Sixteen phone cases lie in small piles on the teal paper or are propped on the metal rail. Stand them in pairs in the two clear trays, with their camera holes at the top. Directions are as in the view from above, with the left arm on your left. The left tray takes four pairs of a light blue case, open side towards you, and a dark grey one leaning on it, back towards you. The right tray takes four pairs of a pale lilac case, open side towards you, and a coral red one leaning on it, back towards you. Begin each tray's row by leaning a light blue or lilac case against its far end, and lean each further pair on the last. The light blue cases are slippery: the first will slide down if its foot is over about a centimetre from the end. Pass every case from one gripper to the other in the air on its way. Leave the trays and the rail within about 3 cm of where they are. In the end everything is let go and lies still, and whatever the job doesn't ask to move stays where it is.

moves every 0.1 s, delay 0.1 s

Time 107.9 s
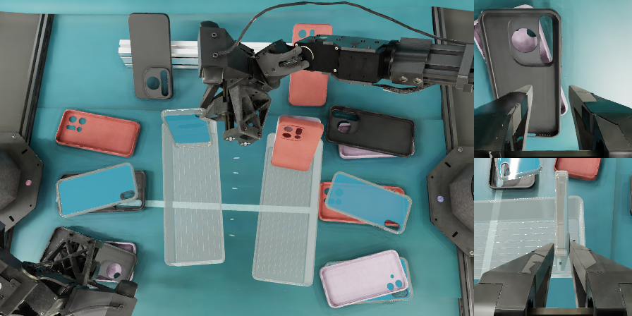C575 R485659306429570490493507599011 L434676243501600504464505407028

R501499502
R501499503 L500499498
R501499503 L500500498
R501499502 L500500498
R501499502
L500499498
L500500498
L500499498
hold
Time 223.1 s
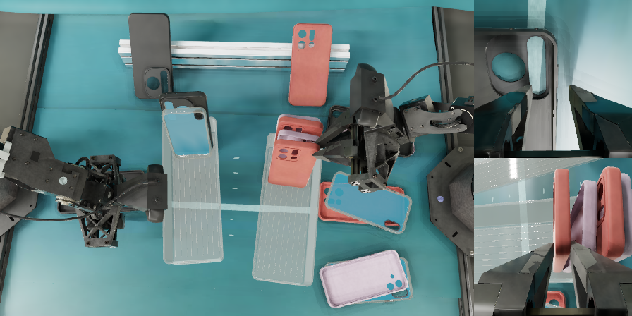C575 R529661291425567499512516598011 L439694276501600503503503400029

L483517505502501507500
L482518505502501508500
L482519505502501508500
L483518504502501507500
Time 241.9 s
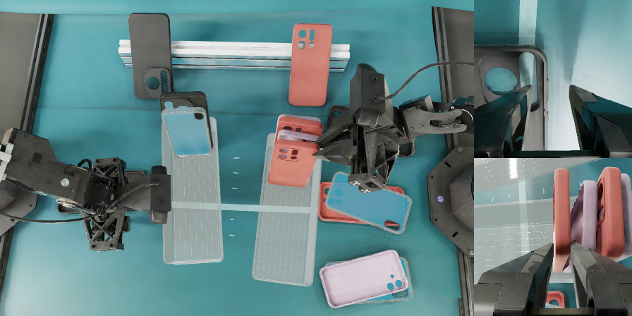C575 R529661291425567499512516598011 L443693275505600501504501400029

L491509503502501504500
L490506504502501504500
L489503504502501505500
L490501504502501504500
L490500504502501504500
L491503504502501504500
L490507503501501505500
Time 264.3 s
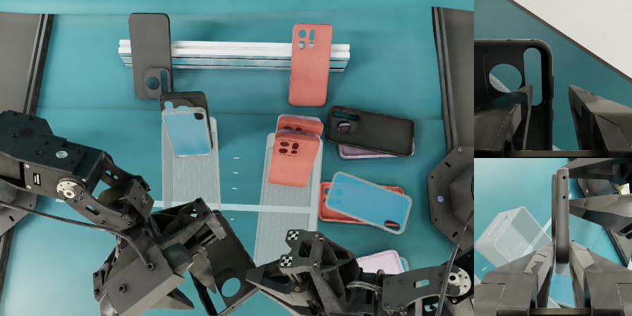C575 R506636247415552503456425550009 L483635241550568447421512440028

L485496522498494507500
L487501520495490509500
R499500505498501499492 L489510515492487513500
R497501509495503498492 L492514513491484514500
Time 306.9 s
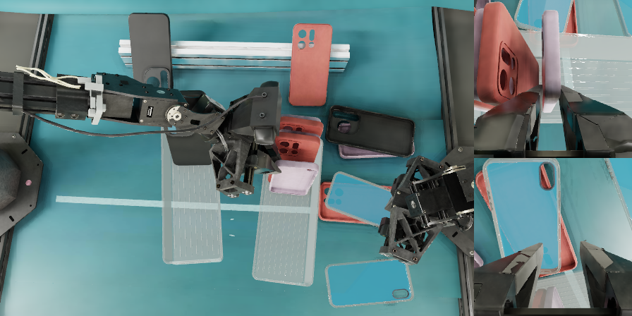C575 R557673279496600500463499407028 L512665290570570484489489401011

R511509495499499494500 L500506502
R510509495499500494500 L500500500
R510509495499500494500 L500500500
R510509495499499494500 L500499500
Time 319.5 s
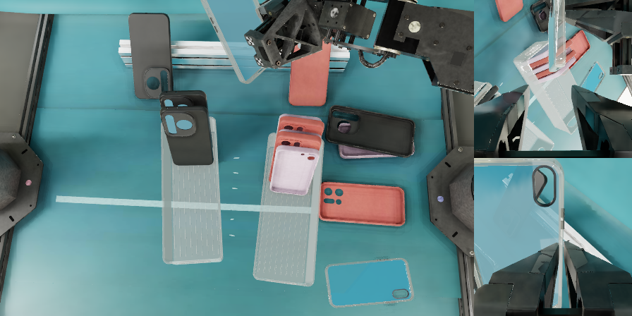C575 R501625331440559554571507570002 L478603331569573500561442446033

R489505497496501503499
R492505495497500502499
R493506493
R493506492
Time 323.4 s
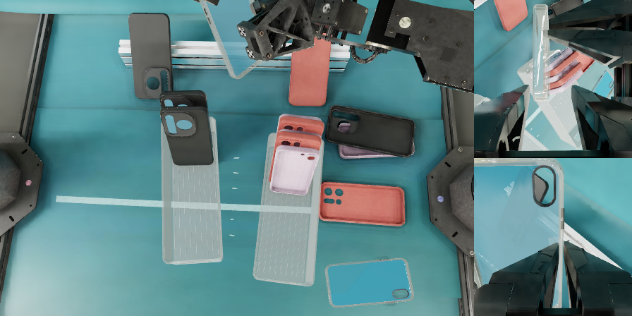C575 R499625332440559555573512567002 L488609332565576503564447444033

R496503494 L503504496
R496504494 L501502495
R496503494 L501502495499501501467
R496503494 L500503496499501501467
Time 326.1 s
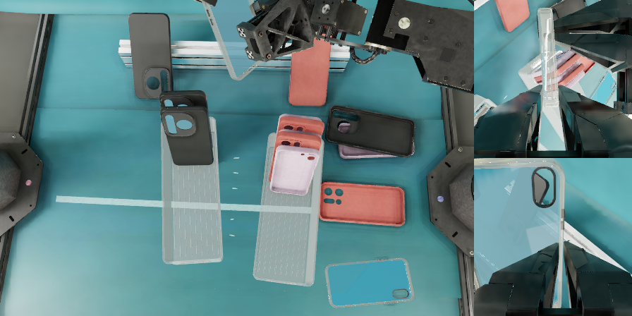C575 R499625332440559554573512567002 L489611332564577503565448444010

R497502495 L502500495
R497502496 L502499495
R497502495 L502500495
R497502495 L502500495
R497502495 L502499495
R497502495 L502499495
R497501496500499500528 L502499495
R497502495500499500528 L502500495
R497501496500499500519 L501501497
R499502499
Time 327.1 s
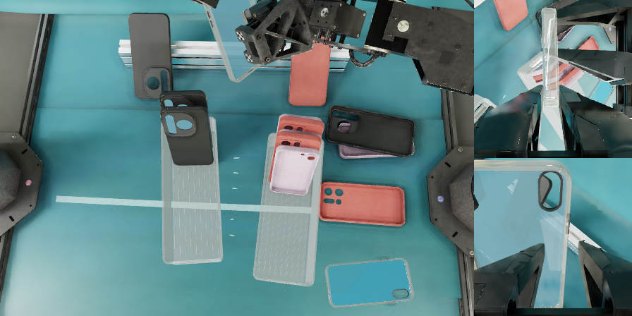C575 R498625331440559554572512568027 L489611332564577503565448444010

R499502500
R499502500
R499502500
R499502500
hold
R503499499
R506496495
R514489489
R521483483499499499500
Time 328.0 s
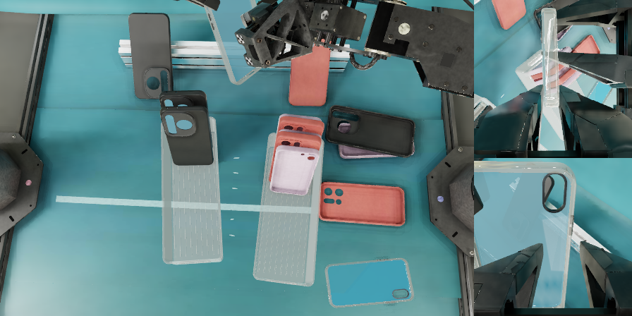C575 R499625329440559554572512568028 L490611330565576501564447444010

R526490476498496495500 L495503501503501501491
R528500471498493491500 L492506500505503501491
R527514468496491488500 L488510489507508501491
R525522468496490487500 L485512482510511501491
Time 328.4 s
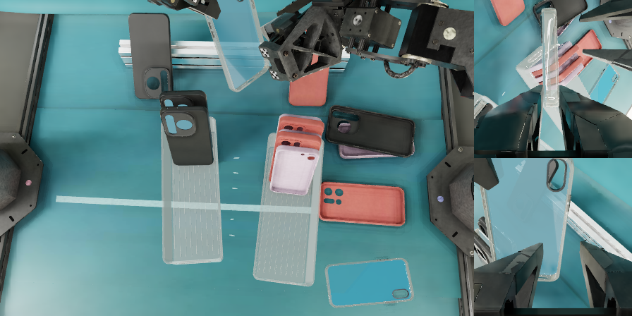C575 R506621321440563549569509572028 L489613328564577501562449440010

R521521475496492489500 L487511482509510501491
R520523476496492488500 L487512481509511501491
R521526474496491487500 L485515480510512501491
R520525476496492488500 L486514482509511501491
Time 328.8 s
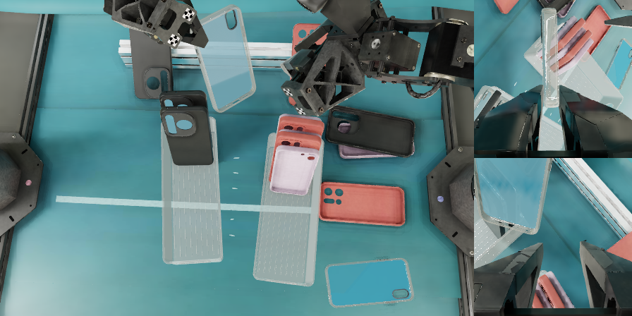C575 R514627311444573539561504579028 L485618320563578499553457427010

R520527475496492488500 L486514481510511501491
R521529474496491487500 L485516481510512502491
R520529476496491488500 L486515481510512502491
R520529475496491488500 L486515481510511501491
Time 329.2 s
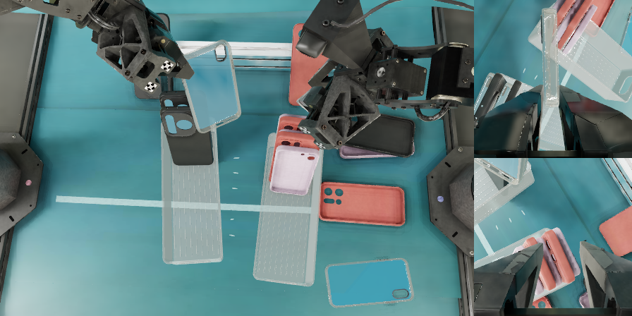C575 R520635302451582530552500585028 L480624311562579498541466415010

R521531475496491488500 L486516481510512501491
R521532475496491487500 L487516482510512502491
R520532475497491488500 L487517481509511502491
R520532475497492488500 L487517482510511502491
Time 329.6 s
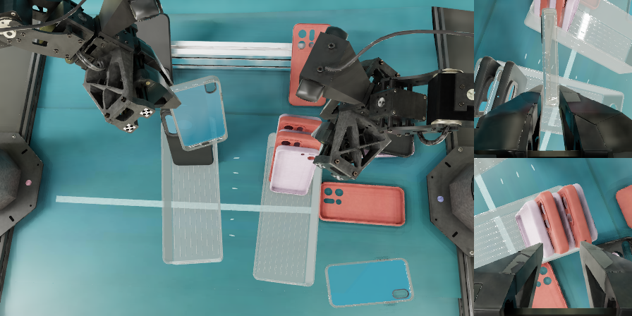C575 R527644293459589521542497591028 L475629303560580498527477407010

R521534475496491487500 L487517481510512501491
R521536475496491487500 L488517482509512502491
R522538476496492487500 L489518484509511502491
R522539476496491486500 L489518485509510502491
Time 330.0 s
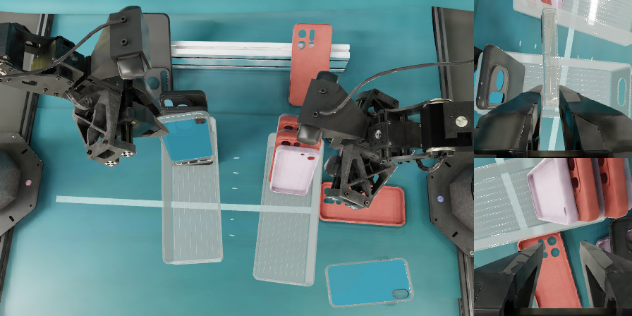C575 R533653284469594514532497595028 L471635295559581497513487402010

R521539477497491486500 L491520490507508501491
R521539477497492487500 L493520496505506501491
R521539476496491487500 L495521501504503501491
R516528485498494491500 L497514503503502501491
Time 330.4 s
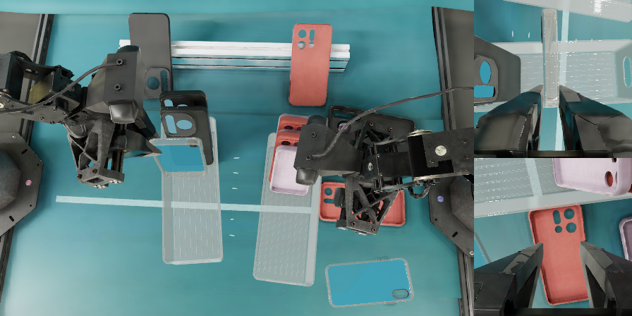C575 R539664276480598507521497598028 L467641290558581496502494400010

R516527486498495491500 L498516506
R517530485498495490500 L499520508
R517532484497494490500 L499520510
R515525489498495492500 L499518510
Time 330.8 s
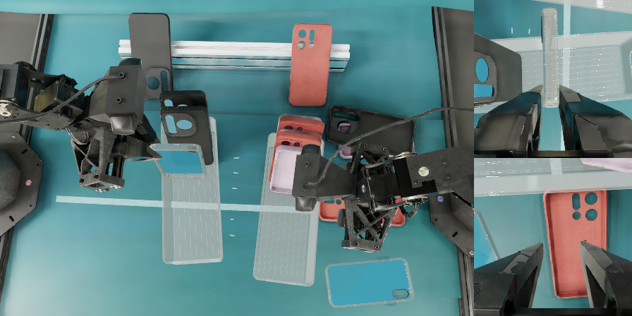C575 R543672271488599504514498599028 L467646290558581496499496400010

R513519493499497494500 L500519511500498502491
R512515495499498494500 L500521511
R511514496499498495500 L500520511500498502491
R510513497499498495500 L500518511501498502491
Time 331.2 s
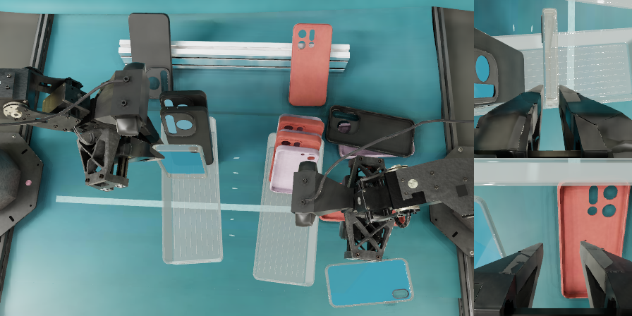C575 R545677268493600501510499599028 L467651291558581496499496400010

R510512497500498496500 L499517510501498502491
R510510498500499496500 L499514509
R509508499500499497500 L499514509
R509506501500500497500 L499513510
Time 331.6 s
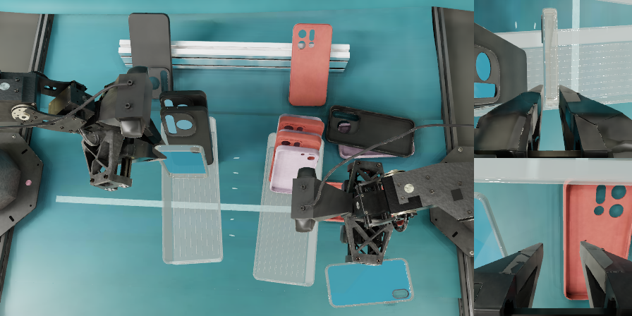C575 R546678267494600501508500600028 L467654292559581497499496400010

R508506501500500497500 L499514510
R508506501500500497500 L498513509
R508505501500500497500 L499510508
R508505501500500497500 L499507507
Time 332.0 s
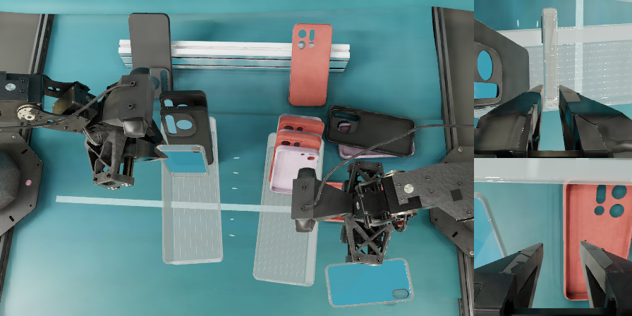C575 R546679267494600501508500600028 L467657293559581497500496400010

R508505501500500497500 L499506507
R508505501500500497500 L499506507
R508505501500500497500 L498507507
R508505501500500497500 L499506507
R508506501500500497500 L499506508
R506504500 L499506507
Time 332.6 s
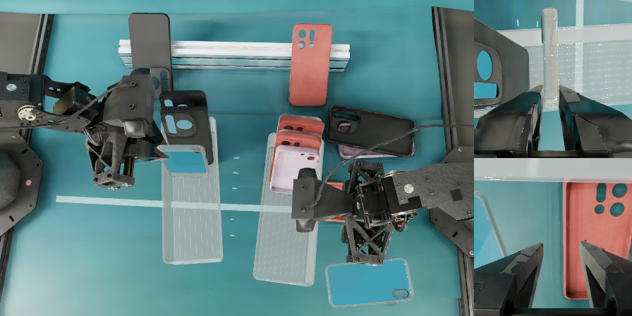C575 R547679267495600501508500600028 L467657293559581497500496400010

R504502500 L499506507
R504502500 L499505507
R504502500 L499506507
R503501501 L499506507
R503502500 L498506507
R503501500 L499506507
R503501500 L498506507
R503501500 L499506507
R503502500 L498506507
R502502500 L499506507
R502501500 L499506507
R502501500 L498506507
R502501500 L498506507
R502501500 L499506507
R502501500 L499505507
R502501501 L499505507
R502501500 L499505507
R502501500 L499508509500498502491
R502501501 L500510511499498502491
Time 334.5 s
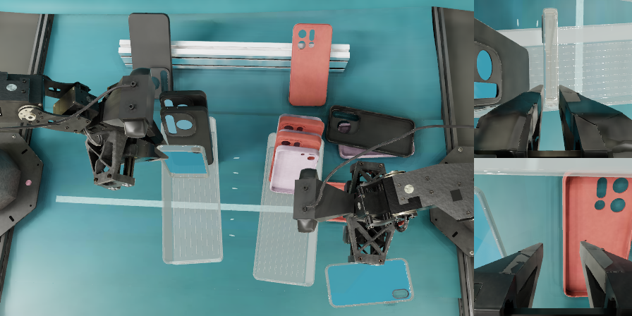C575 R548680267496600501508499600028 L467657293559581497500496400010

R502501500 L501511513498497502491
L501511514498497503491
R502501500 L500511513498497503491
L500509511498497502491
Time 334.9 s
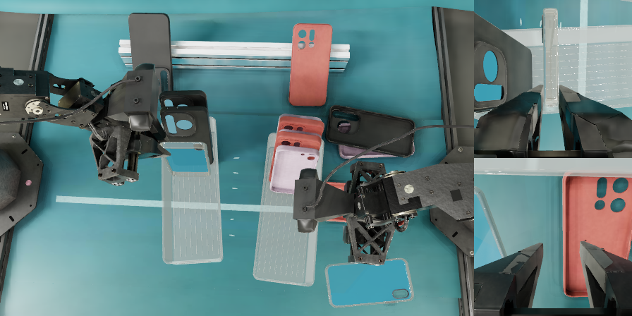C575 R548680267496600501508499600028 L468659295558581496501494400010

R502501500 L500507511
R502501500 L499507513
L498508515
L498509515
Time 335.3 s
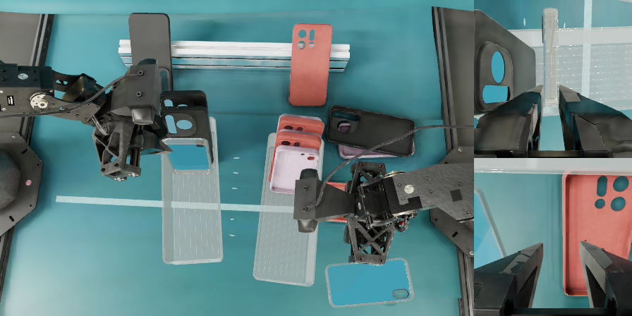C575 R548680267497600501508499600028 L468660297558581495501493400010

L498510512
L497511509
L498511506
L498511507
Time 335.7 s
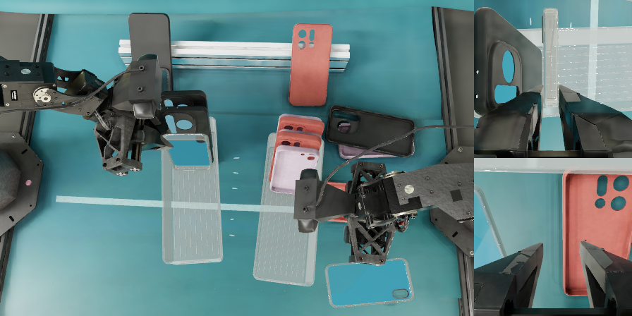C575 R548680267497600501508499600028 L468661299558581495502493400010

L498511507
L498511507
L497511507
L497511507
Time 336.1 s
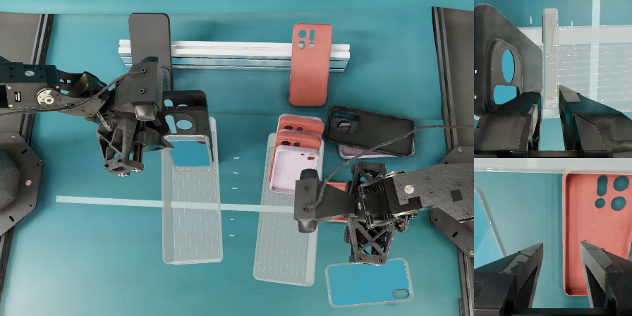C575 R548680267497600501508499600028 L468662299558581495502493400010

L497511506
L497511506
L497511506
L498511507
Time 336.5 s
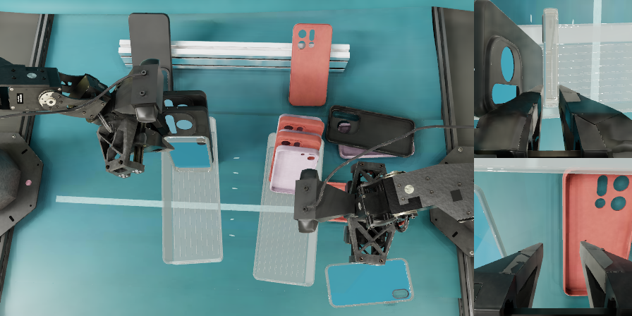C575 R548680267497600501508499600028 L468664299558581495502493400010

L497513506500499503491
L500500500500500500491
L500500500
L499502500
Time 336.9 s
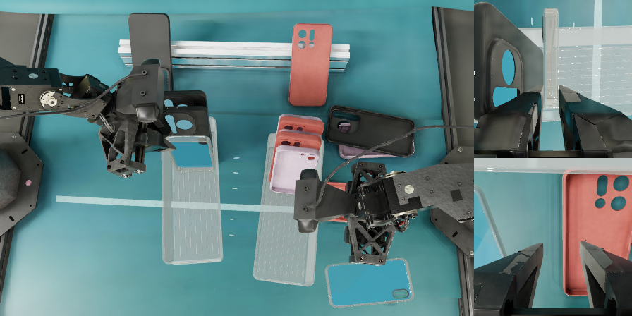C575 R548680267497600501508499600028 L469664299559580495502493400009

L499502502
L499502503
L498502502
R500503500 L498502503
R500506500500500499500 L499502503
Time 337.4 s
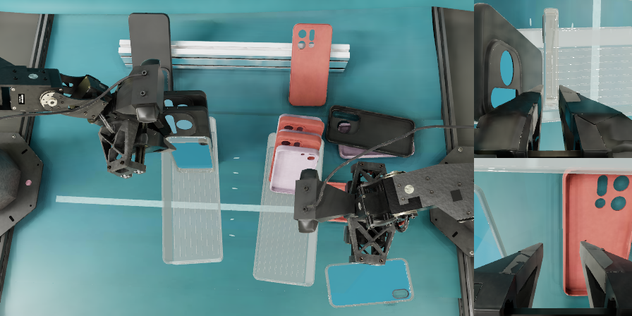C575 R548680267497600501508500600028 L469664299559580495502492400009

R501508501 L499502502
R502511502 L498502503
R502511502500500498500 L498502503
R502510502 L498502502
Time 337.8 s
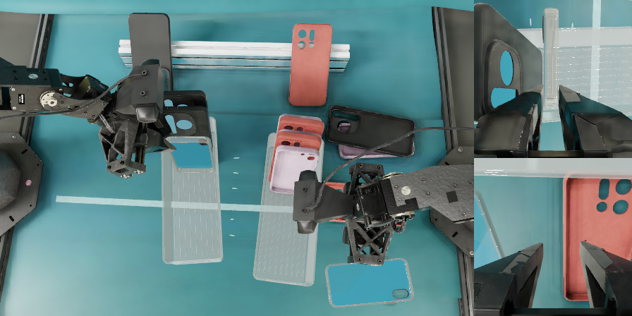C575 R548682267497600501508500600028 L469664299559580495502492400009

R502510502 L498503502
R502511503500500498500 L498502502
R502510503 L498502503
R503510503 L498502503
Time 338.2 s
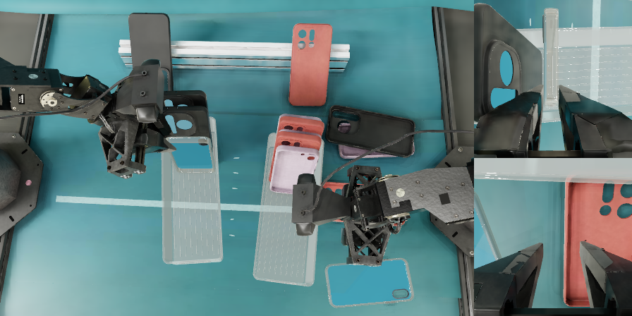C575 R548685266498600500507500600028 L469664299559580495502492400009

R502511503501500498500 L498502503
R503511503 L498502503
R502511503 L498502503
R502508503 L498502501
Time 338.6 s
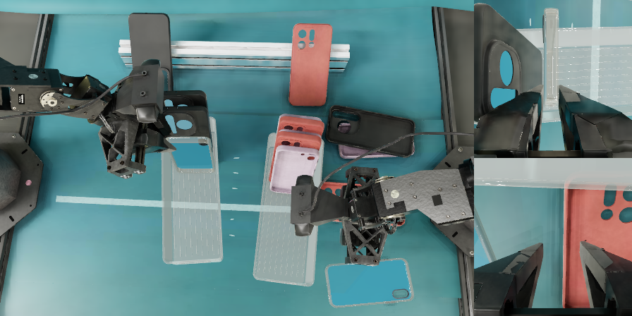C575 R549688267499600501507500600028 L469664299559580495502492400009

R502508503 L499502502
R502509503 L499502502
R502510503 L499502502
R502510503 L499502502
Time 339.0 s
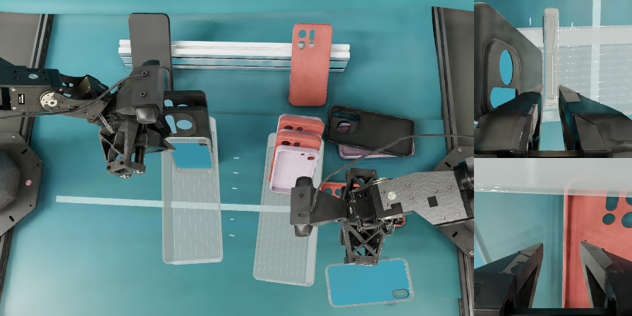C575 R549690267499600501507499600028 L468664299559580495501493400009

R502510502 L500501502
R502510502 L500501502
R502509502
R502508503 L499502502
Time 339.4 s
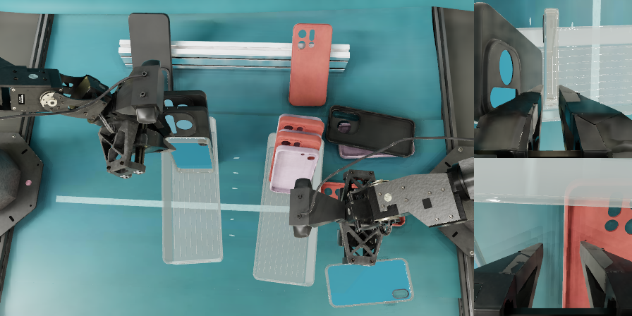C575 R549693267499600501506499600028 L468664299559580495501493400009

R503507503 L499502501
R502506502 L500501502
R502507502 L499502502
R502507502 L500501502
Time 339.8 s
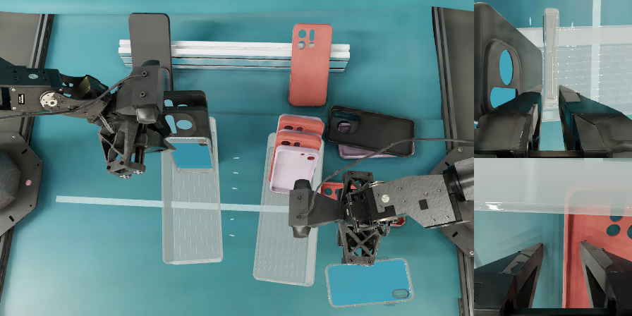C575 R548694267499600501506499600028 L468664299559580495501493400009

R502506503 L499502502
R503507502 L499502502
R500500500500500500500 L499502502
R500500500 L500501502
R500500501 L499502501
R501499501 L499502501
R501498501
R501498501
R501498501500500500472 L500501502500499501514
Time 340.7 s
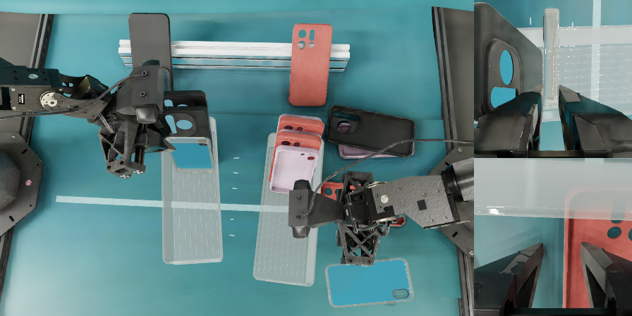C575 R548695267499600501506499600028 L468664299559580495501493400009

R501498500500500500472 L499502503500499501505
R501498501500501500485 L500501502
hold
L499499501
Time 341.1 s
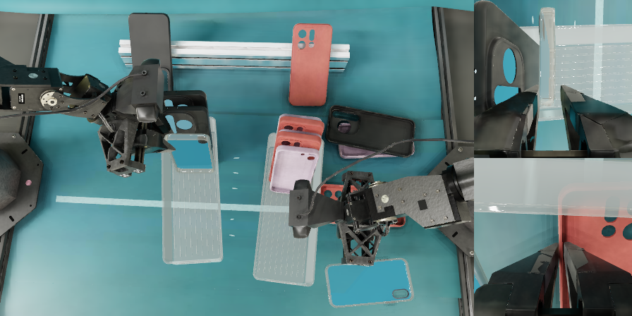C575 R549695267499600501506499600002 L468664299559581496502493400015

L498498501
L495494501
L494489502
R500496501 L490484501
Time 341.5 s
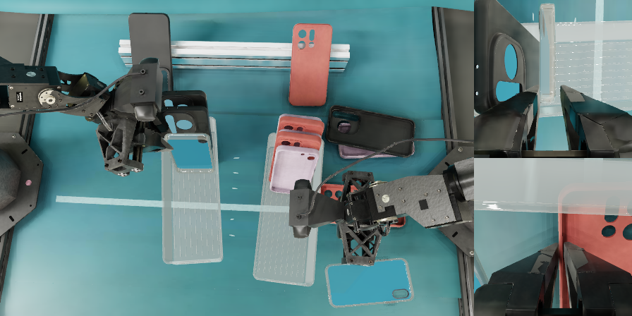C575 R549694267499600501506499600002 L467664299558581495502493400014

R500494501 L487480502
R499480500 L487475497503503499500
R497468499500499501498 L487473494505506498500
R490459496501497504498 L494476487508509498500
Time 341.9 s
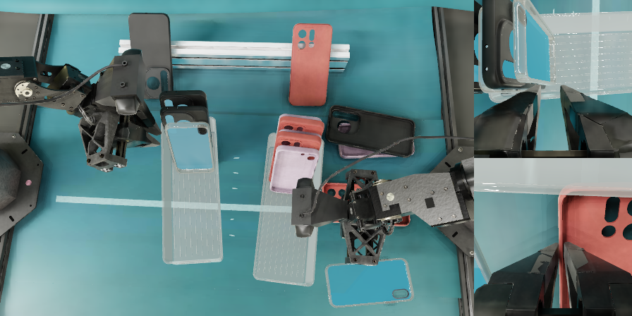C575 R550690267500600501506499600002 L462658300558581496500495400014

R485458494502496505498 L501479484509510497500
R483458492502495506498 L506482480510512497500
R480460488503493507498 L507483481510511497519
R476461486504492508498 L508483481510511496519
